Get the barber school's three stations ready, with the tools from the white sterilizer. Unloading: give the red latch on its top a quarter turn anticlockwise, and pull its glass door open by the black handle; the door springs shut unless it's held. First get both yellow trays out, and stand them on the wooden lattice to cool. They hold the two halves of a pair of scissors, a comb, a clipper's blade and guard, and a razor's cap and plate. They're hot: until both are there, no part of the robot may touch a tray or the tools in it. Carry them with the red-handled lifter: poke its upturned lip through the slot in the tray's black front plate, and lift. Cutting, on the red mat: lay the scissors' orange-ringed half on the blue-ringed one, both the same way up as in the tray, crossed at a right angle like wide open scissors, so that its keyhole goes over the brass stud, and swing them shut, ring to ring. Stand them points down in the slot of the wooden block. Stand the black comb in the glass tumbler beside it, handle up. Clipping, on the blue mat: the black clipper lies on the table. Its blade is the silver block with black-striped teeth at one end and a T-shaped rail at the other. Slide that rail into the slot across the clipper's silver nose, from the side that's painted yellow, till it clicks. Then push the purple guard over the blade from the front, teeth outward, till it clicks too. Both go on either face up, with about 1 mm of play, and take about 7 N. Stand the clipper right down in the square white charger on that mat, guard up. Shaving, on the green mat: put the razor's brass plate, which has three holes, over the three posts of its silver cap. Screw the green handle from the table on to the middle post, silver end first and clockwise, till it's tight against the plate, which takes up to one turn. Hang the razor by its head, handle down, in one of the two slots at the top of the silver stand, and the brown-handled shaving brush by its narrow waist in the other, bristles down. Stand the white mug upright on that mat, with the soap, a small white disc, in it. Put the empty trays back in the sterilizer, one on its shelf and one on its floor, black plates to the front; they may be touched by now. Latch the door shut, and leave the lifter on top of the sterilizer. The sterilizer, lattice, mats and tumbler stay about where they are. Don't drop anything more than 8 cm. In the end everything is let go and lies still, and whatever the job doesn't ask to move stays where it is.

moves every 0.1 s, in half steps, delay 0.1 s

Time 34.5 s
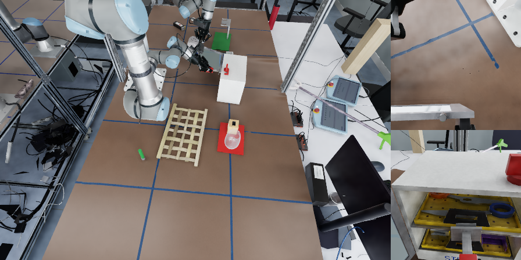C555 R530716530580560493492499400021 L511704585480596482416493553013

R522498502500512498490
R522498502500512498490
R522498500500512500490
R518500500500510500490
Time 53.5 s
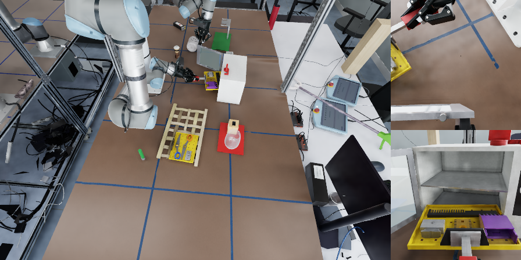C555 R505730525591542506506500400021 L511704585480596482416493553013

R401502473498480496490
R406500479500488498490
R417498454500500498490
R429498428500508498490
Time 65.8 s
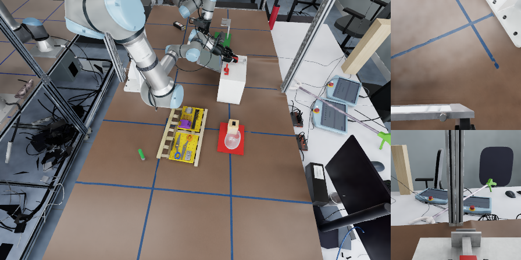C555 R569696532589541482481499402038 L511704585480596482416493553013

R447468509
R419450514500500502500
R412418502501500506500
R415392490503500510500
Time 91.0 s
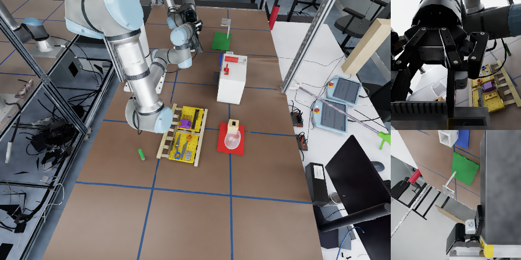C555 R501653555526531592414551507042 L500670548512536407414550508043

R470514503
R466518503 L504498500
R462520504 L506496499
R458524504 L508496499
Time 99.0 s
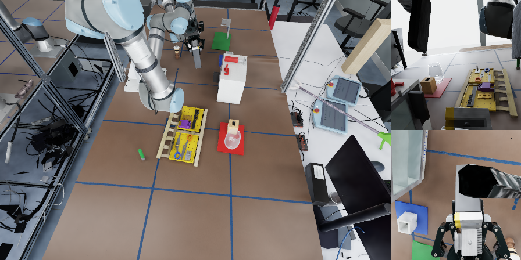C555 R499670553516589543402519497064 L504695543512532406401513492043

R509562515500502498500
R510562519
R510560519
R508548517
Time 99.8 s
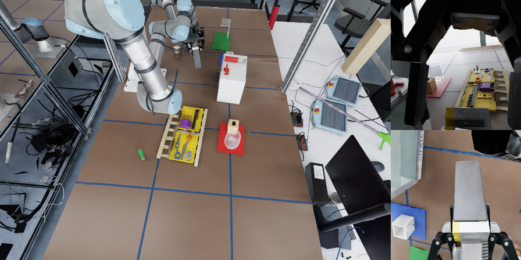C555 R501681557518589542402520498064 L504695543512532406401513492043

R503516506
R502514504
R502512504
R502508502
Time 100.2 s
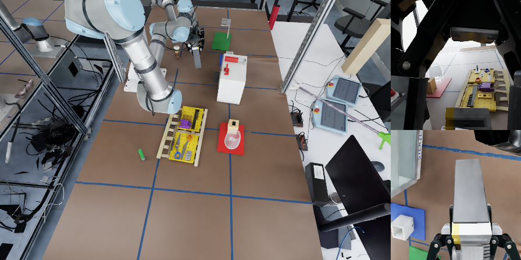C555 R502683557518589542402520498064 L504695543512532406401513492043

R500506502
R500504500
hold
hold
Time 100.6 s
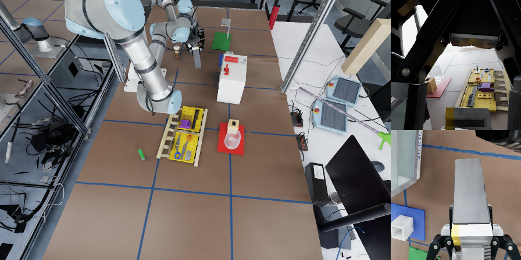C555 R502684558518589542402520498064 L504695543512532406401513492043

hold
R500504500500500500460
R502504500500500500460
R502504500500500500460
hold
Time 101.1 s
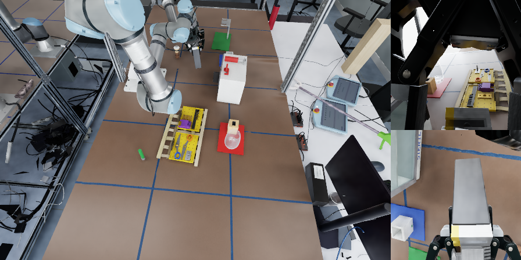C555 R502684558518589542402520498059 L504695543512532406401513492043

R500502500500500500460
R500500500500500500460
R500500498500500500461 L500496498
R500500498500500500463 L500494498
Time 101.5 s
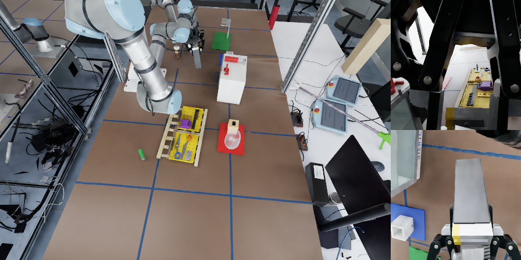C555 R502684558518589543402520498037 L504695544512533406401513492043

R500500498500500500463 L500494498
R500500498500500500463 L500494498
L500494498
L500494498
L500494498
L500496498
L500496498
L500496498
R500498498 L500496498
R500496498 L500496498
R500494496 L500496498
R497490494
R497488494
R497486494
R497484494
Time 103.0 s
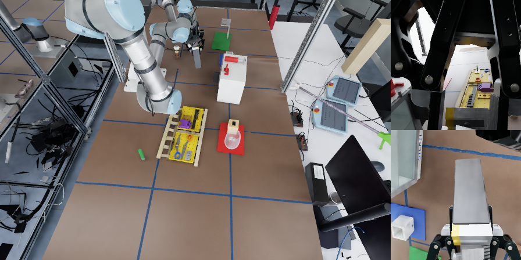C555 R502683557518589543402521498037 L504694543512532406401513492043

R498484496
R498484496 L502504502
R500486498 L500504502
R500490498 L500504502
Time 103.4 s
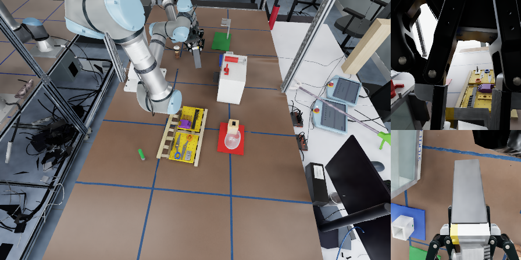C555 R501682557518589542402520498037 L504694543512532406401514492043

R500492500 L500504502
R502494500 L500504502
R502494500 L500504502
R502494500 L500504502
R502494500
R502494500
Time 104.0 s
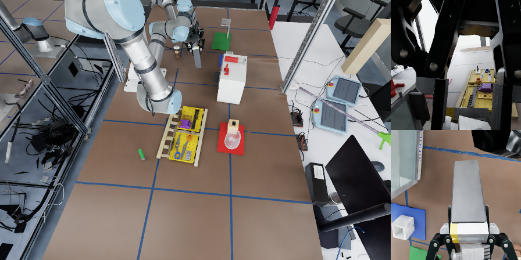C555 R501681556518589542402520498037 L504694543512532406401514492043

R500494500
R500496502
R500496502
hold
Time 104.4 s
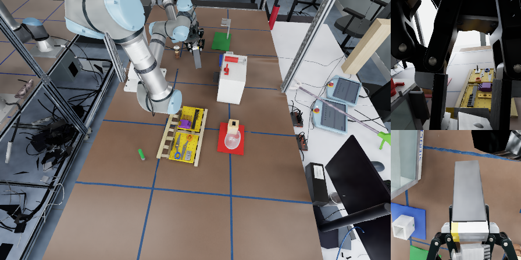C555 R501681556518589542402520498037 L504695543512532406401513492043

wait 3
R497486494
R495474486
R491454471
R486438455498500502490
R483446423491502511490
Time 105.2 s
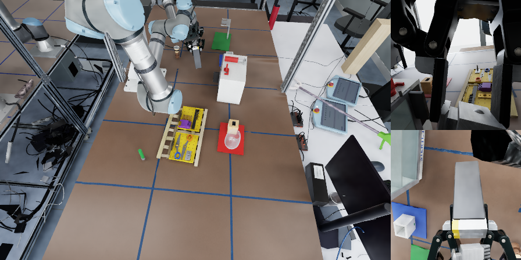C555 R501678555518589543402520498036 L504695543512532406401513492043

R480458395482506518490
R480498375476508524490
R481532365470508527490
R481568367470508527490
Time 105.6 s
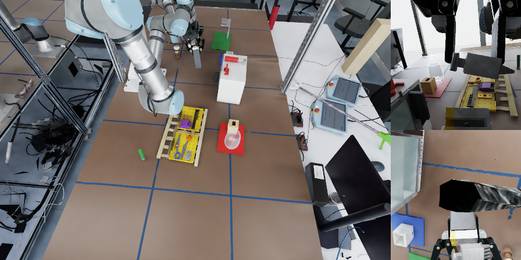C555 R499673544513592537401514499036 L504695543512532406401513492043

R484594373470508527490
R485612383472508525490
R485624389474508523490
R488634397476508520490
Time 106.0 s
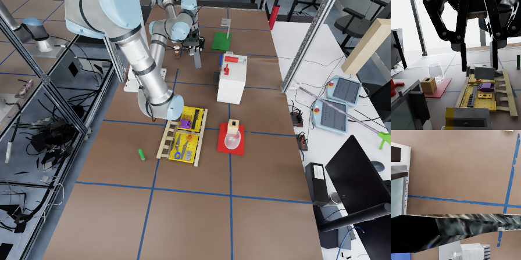C555 R497682529504597525400504501036 L504694543512532406401513492043

R489640403478508518490
R490646411479506516490
R490650417481506516490
R491654423481506516490
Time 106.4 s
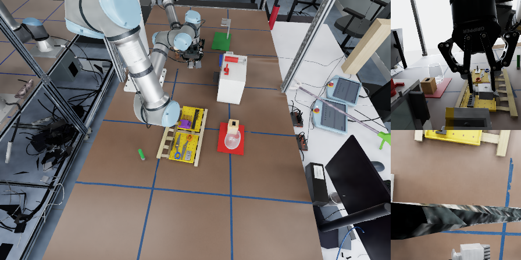C555 R496701516496599515400495504036 L504694543512532406401513492043

R489656429481504514490
R490658433483504514490
R490658435483504512490
R488654439485504511490
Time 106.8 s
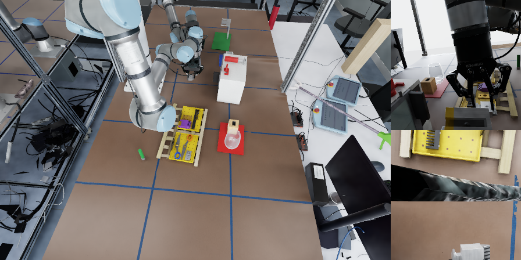C555 R495717509491599509401491507036 L504694543512532406401513492043

R489650443487504511490
R490634457489504509490
R493620469493502507490
R494596480494502505490
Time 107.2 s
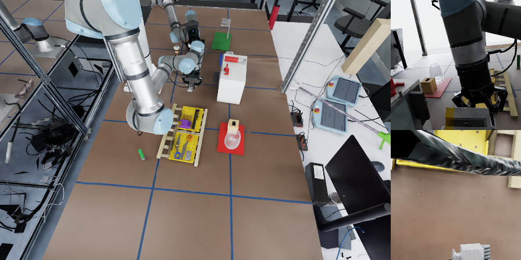C555 R494734503487599503401487509036 L504694543512532406401513492043

R495578488
R495558492
R498544496
R498532496
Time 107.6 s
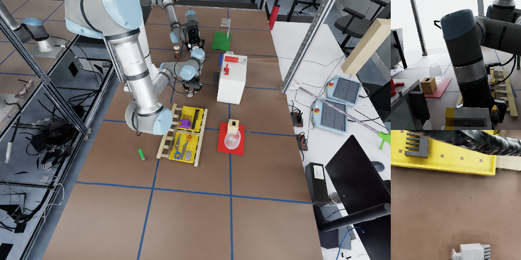C555 R494744501486599502402485509036 L504694543512532406401513492043

R498524498
R498516498
R498512498
R498508498
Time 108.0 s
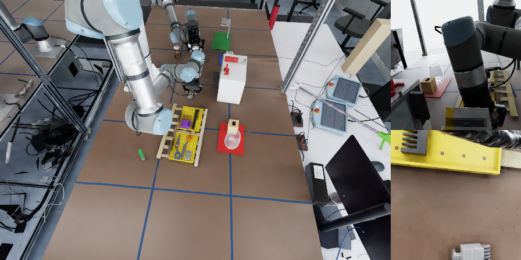C555 R494747501485599502402485510036 L504694543512532406401513492043

R498506498
R498504498
R498504498
R498504498
R498504498
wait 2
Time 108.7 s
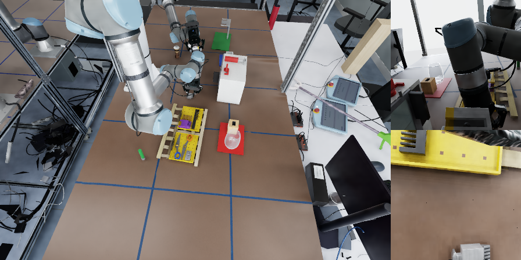C555 R493747501486599502402485510036 L504694543512532406401513492043

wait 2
R500500500500500500524 L499498494501500490490
R500500500500500500524 L499498490500500480490
R500500500500500500524 L500494478500502454490
R500500500500500500524 L501490466499502430490
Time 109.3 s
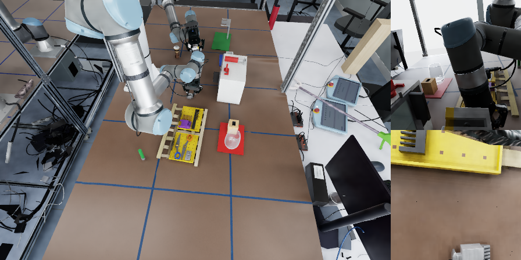C555 R493747501486599502402486510037 L504695543513532406402517492043

R502486498500500500523 L500486460502502417490
R504470500500500500508 L500488458504502411490
R508438499500498498500 L501488464505500421490
R512408499502494498500 L501490468506500433490
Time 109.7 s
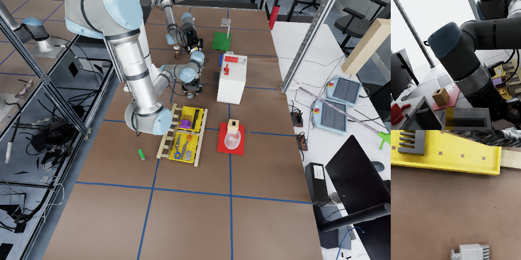C555 R493746501486599502402485510060 L504693538521527406412546493043

R504410500501474490500 L500492476505500449490
R496418500502456482500 L500494482504500461490
R484442502501428470500 L501496488502500474490
R470462501498408462500 L501498492500500482490
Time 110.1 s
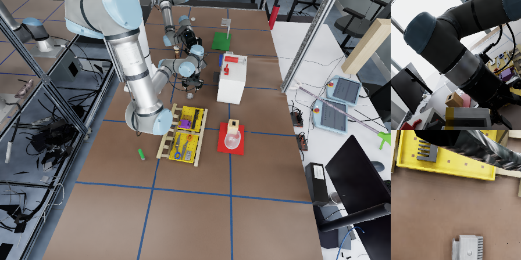C555 R494736500490600501400490498060 L504692535528523407426567494043

R462474502494388454500 L500500496501500488490
R456482502487378451500 L500500498499500494490
R452484505481370450500
R450484505473368448500
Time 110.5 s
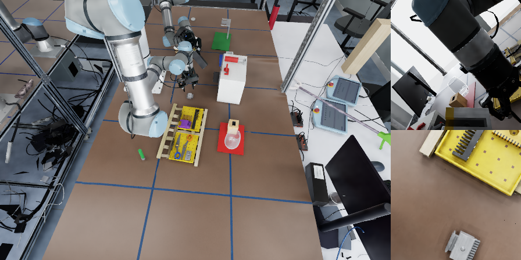C555 R489734500510599498412508453060 L504692535529521407429570494043

R450484505465370451500
R452484505459374452500
R458484504460388458500
R462486504460402462500
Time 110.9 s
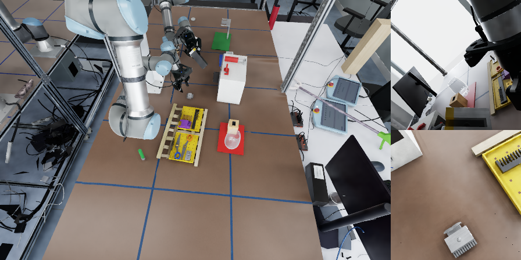C555 R484732501530595495445513417060 L504692535529521406429571494043

R470488503467424469500
R476490504471440475500
R482492504478456482500
R488492503485466487500
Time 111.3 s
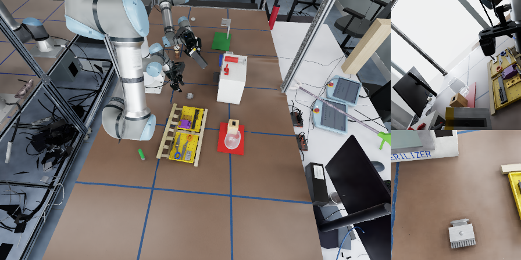C555 R480731501544589495479505402060 L504692534529521406429571494043

R492494501489478491500
R494496501493484495500
R496496500496490496500
R498496502498494498500
